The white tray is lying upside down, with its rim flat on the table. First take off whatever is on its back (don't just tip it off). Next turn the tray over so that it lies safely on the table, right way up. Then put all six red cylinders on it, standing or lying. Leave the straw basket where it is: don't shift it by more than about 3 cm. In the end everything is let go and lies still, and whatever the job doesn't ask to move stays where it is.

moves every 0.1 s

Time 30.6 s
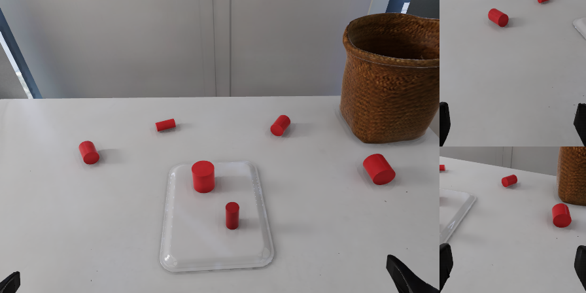C540 R561579295485529595598490518100 L424590297506543590599511488100

R491496504498496500495 L506487503496502500500
R483491508496493500495 L511474506493504500500
R482488509497493500500 L512471507494504500500
R480483512499492500494 L516469512493505500500
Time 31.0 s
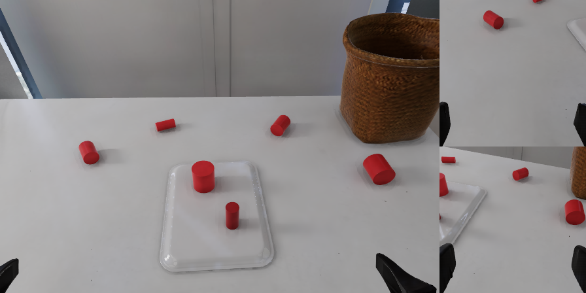C540 R557579297480535591597492525094 L426583298508549587598511485100

R478484514498492500494 L520471516491505500500
R477484515498492500500 L521470517491505500500
R474485518498492500494 L523472521491504500494
R471487520498492500494 L523474524491503501494
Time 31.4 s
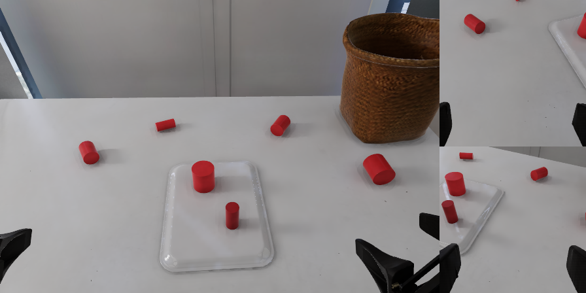C540 R550577301471541587594493534086 L433574304514558580597509476096

R477489517499494501500 L517481520494501501500
R475491518499494501495 L518484521494502501500
R471494521498493501495 L521486524492503501500
R466498523497492500493 L526487529491505501500
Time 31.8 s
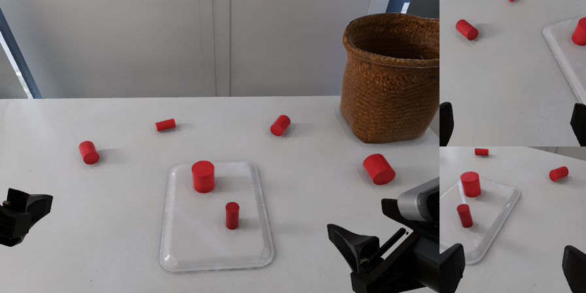C540 R543577306466545582591495541080 L438569310514564576596509475095

R465499525498492500495 L530488530492506501500
R465503524498493500494 L531493530492505501494
R465505523498494500500 L531496530492505501494
R466508522499494500494 L532500529492505501500
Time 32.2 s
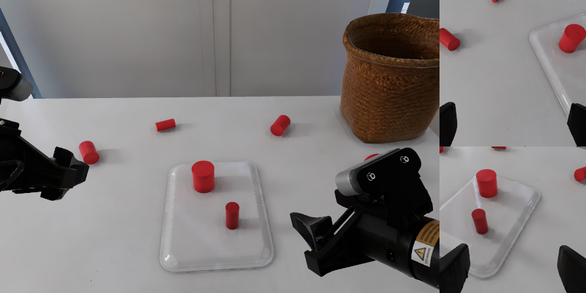C540 R531580314460551576587497549071 L448567322517572567595508468089

R466510521499494500500 L532502529492505500500
R467513519499494500495 L533506528492505501500
R467514518499494500500 L533506527492505501500
R468517517499495500495 L534510526493505501500
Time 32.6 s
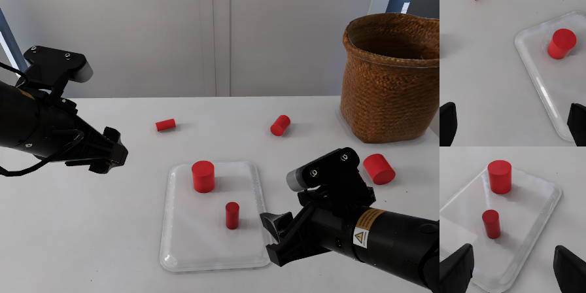C540 R521588319457556570584498554064 L458569332518578559593506463089

R468519515499495499500 L533512525493505501500
R469521514500495499494 L533515523493504501495
R471522513500496499500 L533516522493504501495
R480513510501497500500 L533519521493504501500
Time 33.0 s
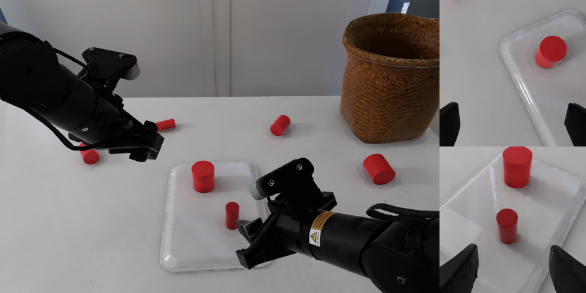C540 R513597323455560566582498558058 L468575340519583552591505459085

R488503507 L533520520493505501500
R493496505 L532522518494505501500
R495495504 L532523516494504501500
R496495504 L522515510496503501500
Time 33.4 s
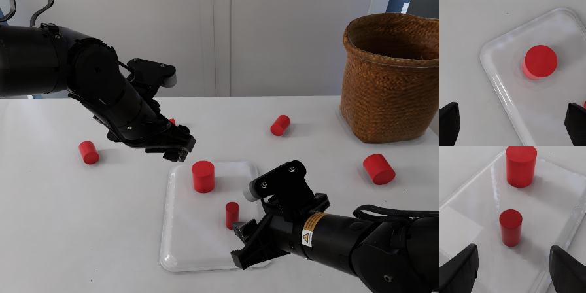C540 R512598323454560566581498558058 L477583346519587545589503455085

R496495504 L520515508496503501500
R496496503 L519515508496503500500
R497498502 L520515508496503500500
L516510504497502500500
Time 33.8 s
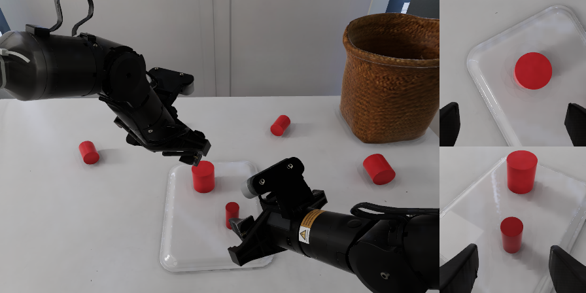C540 R511597324454558567581498558058 L482588349519589541588502453085

L514508502498502500495
L512508502498502500495
L512508503
L511507502
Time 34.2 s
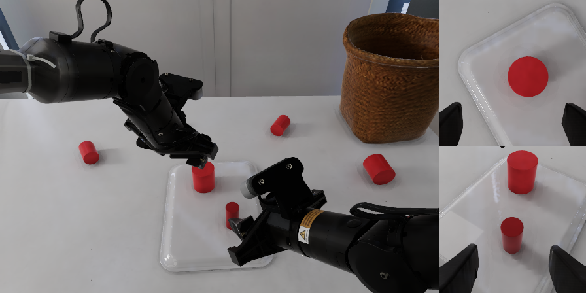C540 R510597324454558567581498559058 L485591350519590539588502452080

L511506501498501500500
L511505502
L511505502498502500500
L510505501
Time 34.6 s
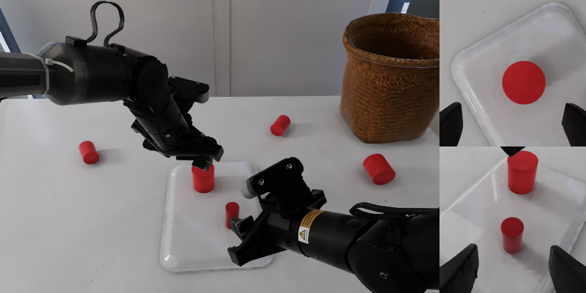C540 R510597324453558567581498559058 L487593351519591538587502451080

L508503500
L506501499
L505500499
L505499498
L505499499
L505499499
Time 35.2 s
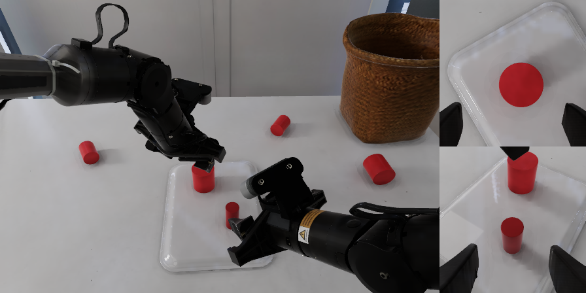C540 R510597324454558567581498559058 L488594351519591537587502451080

L504500499
L502500499
hold
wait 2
R496509505 L503511502
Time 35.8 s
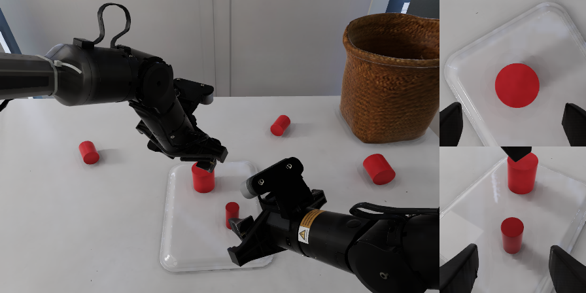C540 R510597324453558567581498559058 L488594351520591537587501450080

R491519510 L505523504
R486523516 L507531508
R484522519 L507534511
R486516518 L505530510
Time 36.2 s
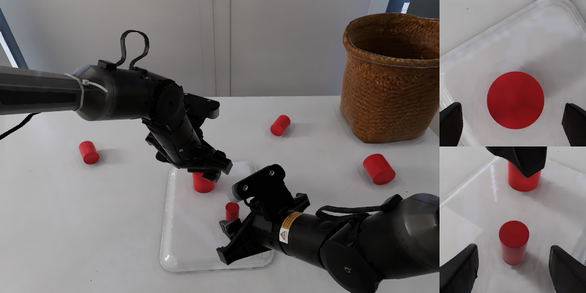C540 R506605329454559566581497559058 L490604353519591536586502450080

R488512515 L504524509
R491508511 L504515508
R494506508 L504509507
R497503504500500500460 L504503505502500498460
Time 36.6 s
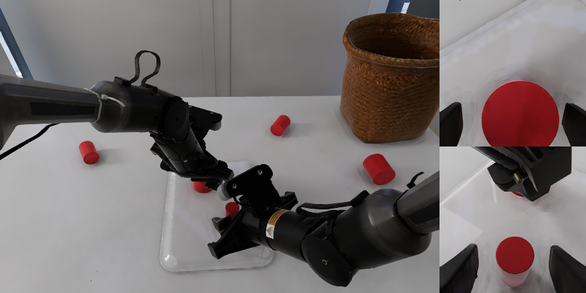C540 R503608333454559566581497559050 L491610355519592535586502450073

R499501502500500500460 L503500504502500498460
R500500501500500500460 L502498503502500498460
R500500500500500500477 L501499502502500499460
R500500500500500500478 L501499502502500499460
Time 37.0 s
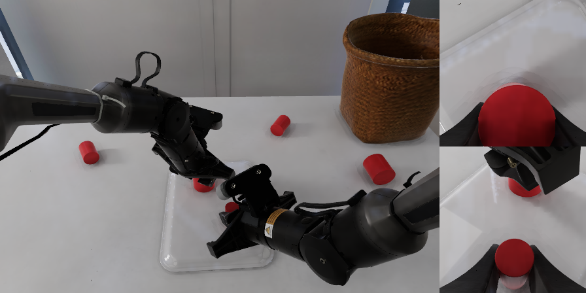C540 R503609333454559567581497559023 L492610355520591536586501450044

R500500500500500500478 L500500502501500499460
R500500500500500500478 L499500501501500500460
R502482499 L497483499
R504464499 L496465498
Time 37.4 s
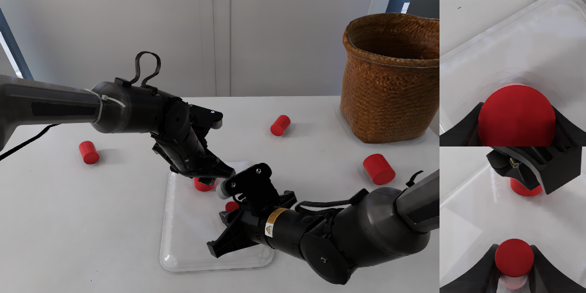C540 R503606333454559566581497559023 L492609355520591536586501450044

R517453499 L483452497
R530449500 L471444498
R526468500 L474459500
R516486498 L483478501
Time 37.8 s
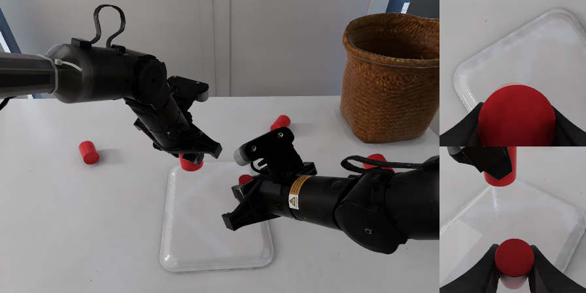C540 R509592334452557567580497560023 L486594355521590538586501449044

R508498497 L493493499
R505500498 L496497498
R505500498 L496497498
R505500498 L496497499
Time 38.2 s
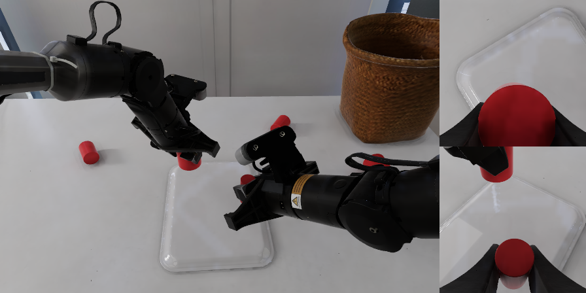C540 R509592334453558566580497560023 L485594355521591537586501449044

R504500499 L497497500
R503501499 L497497500
R502501499 L499498500
hold
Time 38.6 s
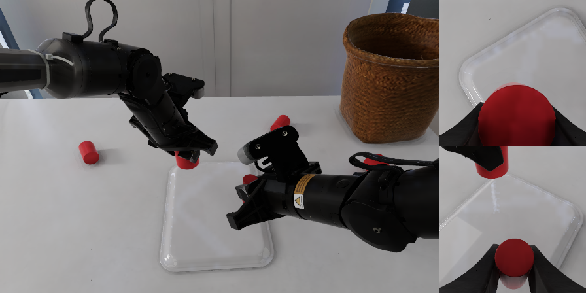C540 R510592333453558566581497559023 L485593355520591537586501449044

hold
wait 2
R511504495500505500490 L491502508500496500490
R522507490500510500490 L481505516500493500490
R531510486500514500490 L473507523500490500490
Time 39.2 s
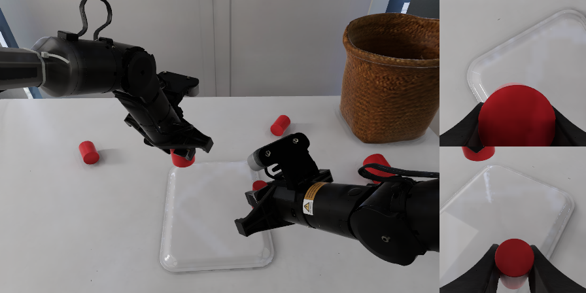C540 R515594331458560568584497553023 L481593357519591538588501453044

R534509486500516500490 L470509527500488500490
R534508486501516500490 L471510529500488500490
R535508486502517500490 L471509529501488500490
R535510486502517501490 L471509530501488500490
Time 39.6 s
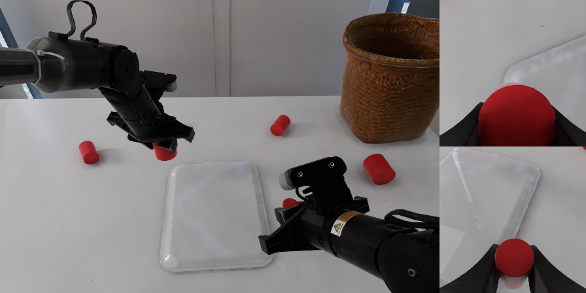C540 R526597325470561574592498539023 L473596364515591539593500463044

R535511486502518500490 L470509530501489500490
R528517489502515500490 L470509530501489500490
R523524492503512500490 L470509530501489501490
R513527497502507500490 L470511529501489501490
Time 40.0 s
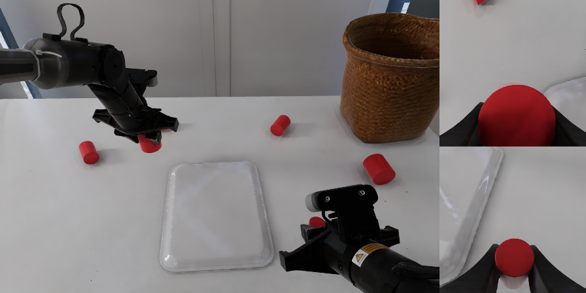C540 R536603320484560579598497522023 L463598373510591541597500475044

R505527500502504501490 L470513528500489501490
R498520501 L476522522500492501490
R497514501 L482530517500494501490
R498508500501499500524 L491531511500497500490
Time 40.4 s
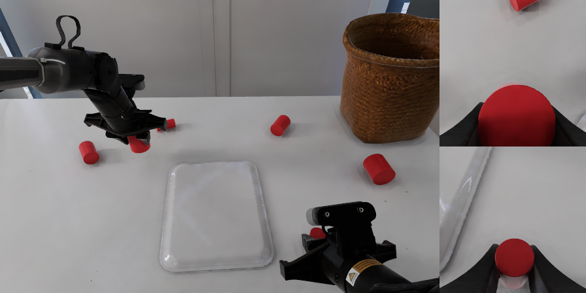C540 R538610320487558580598498517023 L455604380506591541599500485044

R498505500500499499524 L497528508
R499504499500499499518 L499522505
R499503499 L499518504
R503489496500500497500 L499512503501499501524
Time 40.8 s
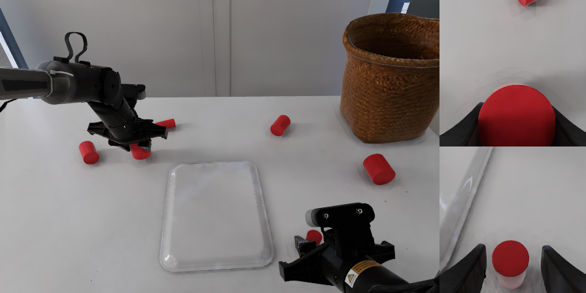C540 R537610320486558580598498518045 L454610382506591541599500486046

R506475493501501496500 L499509502501499501524
R500471489499499499500 L500507501501499500520
R493474486495498502500 L500507501
R480486493492495505507 L500492498
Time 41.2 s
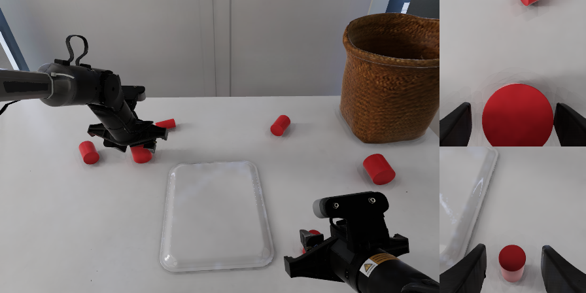C540 R537601317485559579598499519047 L454611382505591542599500487067

R469493502491493507507 L499476495
R470497506493494507500 L499472494
R468497510493494507506 L507474486497500498505
R465499512490494507506 L514480478494499496505
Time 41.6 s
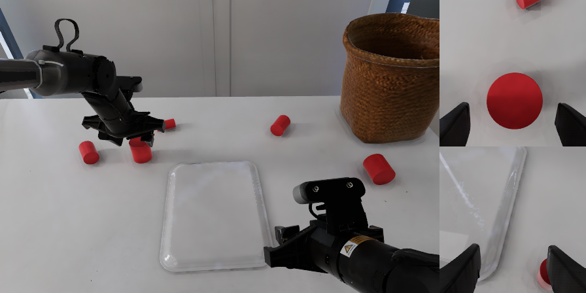C540 R528600319475564573596509525056 L454604379506591541599500487070

R462501516487493506510 L522487471492498494507
R462502518484493505508 L529494466490498493505
R471504520483494501512 L532500463489498493508
R479505522482495498509 L532503462488498493506
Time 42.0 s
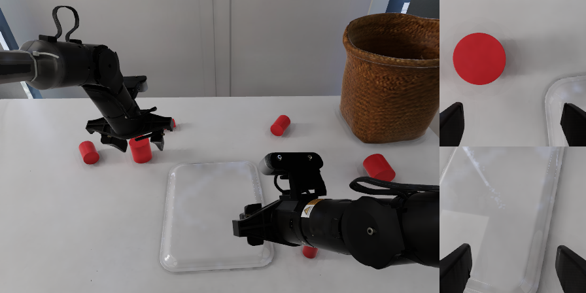C540 R516601326467574559594519528070 L461601369511594532599492490079

R492506524483498494512 L530502462488497493508
R502506526483501491509 L530501462487497494506
R516505528485505488511 L530501462487497495508
R525504529487506486507 L530501462487498495506
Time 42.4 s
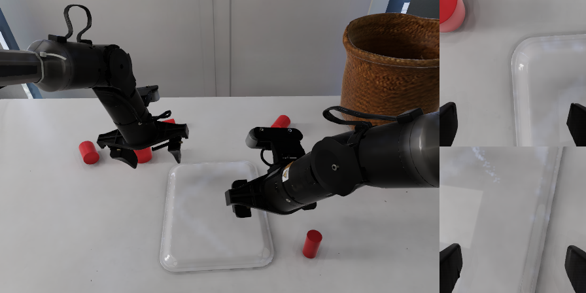C540 R517602334475586545596515524086 L470601358516597520599485495090

R530502527489509486509 L530502461487498496508
R533500526491510486506 L529502461486498497505
R535501524493511487507 L527509463487498498506
R535502523494511487505 L525516466488498498505
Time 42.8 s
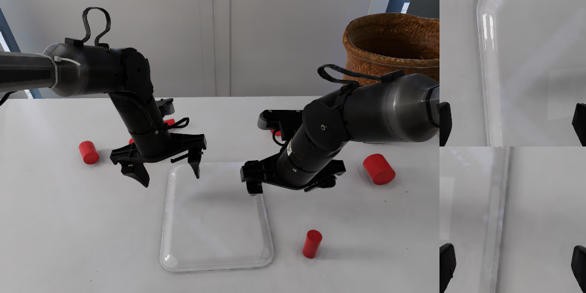C540 R528602343493592538599503513096 L479602347518598508598482499098

R529513519495509489505 L517527478492499499500
R522521515497507492500 L509534487495499499500
R513519509498504495500 L505530494
R506518506499502498500 L502522498
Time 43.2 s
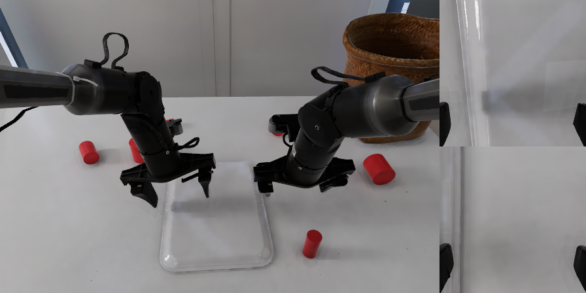C540 R535607346503594534600494506099 L482609343519598503598481501099

R501517505 L503515499
R499517504 L503513498
R500517502 L502513498
R500512500 L502511497
